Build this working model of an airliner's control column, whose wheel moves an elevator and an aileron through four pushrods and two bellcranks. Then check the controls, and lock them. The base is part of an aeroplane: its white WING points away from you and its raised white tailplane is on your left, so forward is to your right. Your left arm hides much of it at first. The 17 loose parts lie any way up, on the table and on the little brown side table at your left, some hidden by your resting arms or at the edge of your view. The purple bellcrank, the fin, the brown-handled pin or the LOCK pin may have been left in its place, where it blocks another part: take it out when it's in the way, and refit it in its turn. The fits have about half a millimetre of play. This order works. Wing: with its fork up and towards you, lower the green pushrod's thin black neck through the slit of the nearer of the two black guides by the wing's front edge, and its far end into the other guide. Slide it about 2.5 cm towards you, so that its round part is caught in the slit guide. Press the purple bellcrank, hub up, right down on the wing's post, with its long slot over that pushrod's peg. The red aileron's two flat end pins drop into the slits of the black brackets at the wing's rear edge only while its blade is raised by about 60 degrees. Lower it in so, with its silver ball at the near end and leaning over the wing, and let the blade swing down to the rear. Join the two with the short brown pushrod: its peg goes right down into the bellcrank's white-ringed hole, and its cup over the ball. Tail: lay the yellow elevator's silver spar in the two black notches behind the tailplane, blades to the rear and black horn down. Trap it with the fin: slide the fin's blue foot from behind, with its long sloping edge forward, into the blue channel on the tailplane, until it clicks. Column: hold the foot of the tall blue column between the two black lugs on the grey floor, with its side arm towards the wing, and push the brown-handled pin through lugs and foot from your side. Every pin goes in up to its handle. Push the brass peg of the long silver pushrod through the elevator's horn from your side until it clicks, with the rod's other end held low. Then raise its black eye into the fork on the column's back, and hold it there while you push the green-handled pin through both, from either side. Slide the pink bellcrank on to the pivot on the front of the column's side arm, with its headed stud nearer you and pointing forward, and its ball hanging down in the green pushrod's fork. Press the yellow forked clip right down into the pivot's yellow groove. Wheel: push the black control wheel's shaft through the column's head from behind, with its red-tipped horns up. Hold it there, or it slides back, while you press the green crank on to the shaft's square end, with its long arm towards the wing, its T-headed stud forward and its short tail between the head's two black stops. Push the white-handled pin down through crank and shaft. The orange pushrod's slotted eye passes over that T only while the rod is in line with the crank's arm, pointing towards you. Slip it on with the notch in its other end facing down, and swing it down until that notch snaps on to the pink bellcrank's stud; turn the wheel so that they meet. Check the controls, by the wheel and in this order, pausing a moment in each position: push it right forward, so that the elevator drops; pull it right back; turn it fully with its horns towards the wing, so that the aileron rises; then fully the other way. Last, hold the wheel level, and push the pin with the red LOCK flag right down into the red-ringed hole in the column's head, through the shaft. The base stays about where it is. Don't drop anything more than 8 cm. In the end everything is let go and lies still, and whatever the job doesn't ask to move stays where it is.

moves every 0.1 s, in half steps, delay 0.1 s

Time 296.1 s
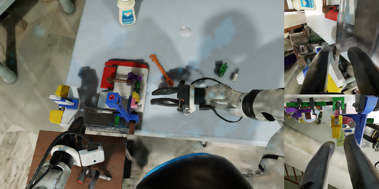C568 R508645304403522505494496400021e572600280 L460644291519548586500587451019e437597213

hold
R505498497491502497508 L503498499500506500506
R508494494485504493508 L504496495500512500506
R503490484468508487505 L508486482502524501500
R498488476455510483500 L511476472502532501500
R486494459442514478500 L519464456502540501500
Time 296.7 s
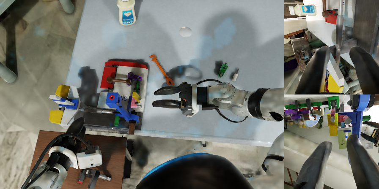C568 R509643302404528505491486401028e574596279 L461643289526548584495587451025e438593212

R477502448434514476500 L526456448501546498500
R467508436429514472500 L531450434501550498500
R464512433427516471500 L533446429499554497500
R460514432429516472500 L533442420499556497500
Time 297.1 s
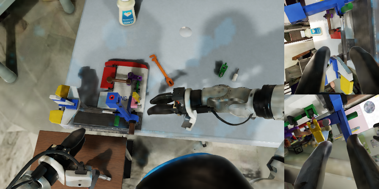C568 R506641294410543501478455413028e574588279 L466635280548547574481588456025e441581209

R456512430431514474500 L533440414499560497500
R455512434434514476500 L531438413499560497500
R454510436436514476500 L529442415498560499500
R453510438439514475500 L519454430498550499500
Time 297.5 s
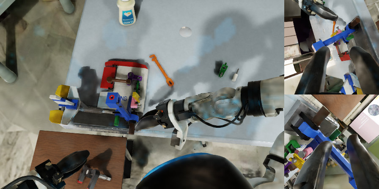C568 R498642283417555490461431439028e568586282 L474623265572546552467588467025e445573207

R452508442439514475500 L512468447497542501500
R451510445439516475500 L502482469497528501500
R449510445438518477500e443526519 L499492485497518501500
R445512444438518477500e442534514 L496496494498508499500e490518499
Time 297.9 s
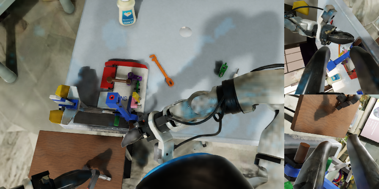C568 R490644271425561475446421470028e558588286 L478618256582547532459588476025e446572206

R445512445438516477500 L496498501e492514497
R445512452440516478500 L496502501
R446516454442516478500 L494504500496496501500
R455514464451514483500 L495502503
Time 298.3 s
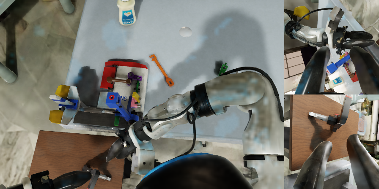C568 R481647262431561460432426504028e548594288 L478617255583547529458588477025e444574206

R464512475460512487500 L497498503
R475506487473510493500
R480500489480506496500
R487494494489502501500
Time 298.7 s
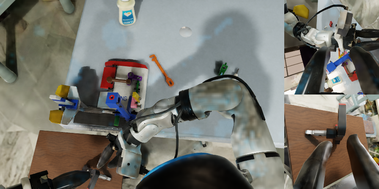C568 R476651258434557452427436524028e542600287 L477617255583547529459588476025e444574207

R490492492493500502500
R492490493
R492490493
R492490493
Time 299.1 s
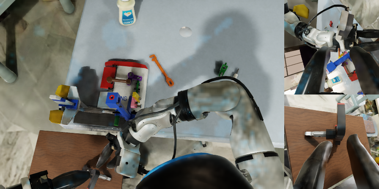C568 R475651258433557451427437527028e541601287 L477617255583547530459588476025e444574207

R494490494
R495492496
R497494497
R498496499
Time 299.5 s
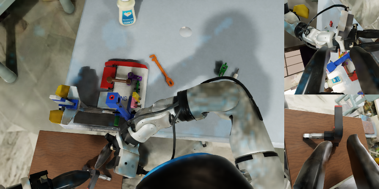C568 R475650257433556451427437527028e541601287 L477617255583547530459588476025e444574206

hold
hold
R495502496
R492506493
R487508494
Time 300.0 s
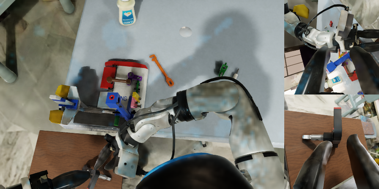C568 R474650256433555450427437527028e541602287 L477617255583547530459588476025e444574206

R489508496
R491510497
R489510496
R489512494
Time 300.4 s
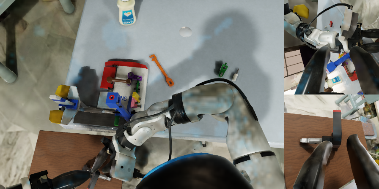C568 R472651255434555450427437527028e539603286 L477617255583547530459588476025e444574206

R491510497
R491510497
R489512496
R489512494
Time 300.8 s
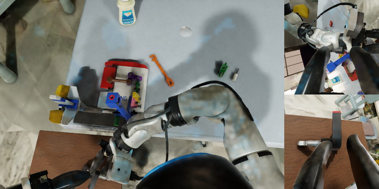C568 R470652254433555450427437527028e537604285 L477617255583547530459588476025e444574206

R491512497
R491512497
R491512495
R494510498
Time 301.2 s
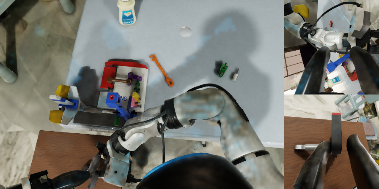C568 R469654252433555450427437527028e535605284 L477617255583547530459588476025e444574206

R496508499
R496508499
R496506499
R500506500
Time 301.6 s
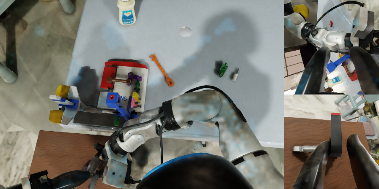C568 R468654252433555450428437528028e534606284 L477617255583547530459588476025e444574206

R500504500
hold
R502504501
R500502500502500501471
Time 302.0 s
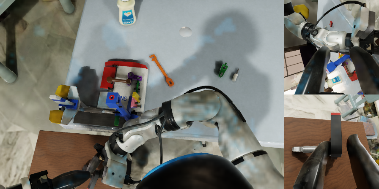C568 R467655252433555450428437528028e534606284 L477617255583547530459588476025e444574206

R500502500502500501471
R501502498500500500485
R501500498500500500489
R501500498500500500489
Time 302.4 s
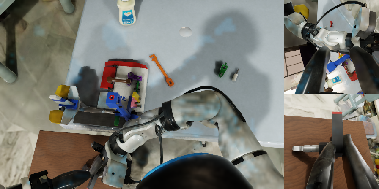C568 R467655252432555451428436528011e534606284 L477617255583547530459588476025e444574206

R503500499501500498489
R503488499
R503476499
R500466500498500499490
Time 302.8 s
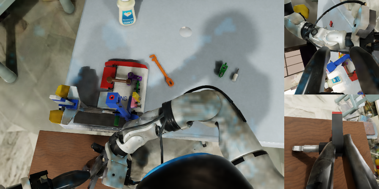C568 R468654252433556451427437526011e534606284 L477617255583547530459588476025e444574206

R497460501
R497472501
R497486501
R497494501
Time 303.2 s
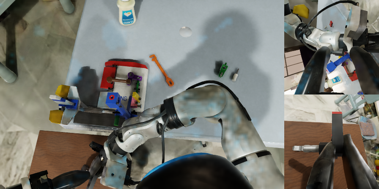C568 R468650251434556450427437526011e535602285 L477617255583547530459588476025e444574206

R497494503
R497494503
R497494503
R497496503
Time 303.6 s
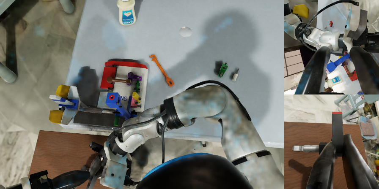C568 R468649251434556450427437527011e535602285 L477617255583547530459588476025e444574206

R499498502
R499498502
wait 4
R497498501498502499490e502504501
R495494503490508499490e506510500
R494490506479518495490e515522499
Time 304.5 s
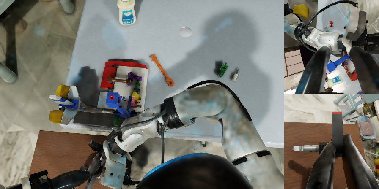C568 R467649252433555451428437529011e535603285 L477617255583547530459588476025e444574206

R492486510465528490490e523532499
R493480515453536484490e530538498
R499474516441540482490e538544494
R509470518431540479490e546548490
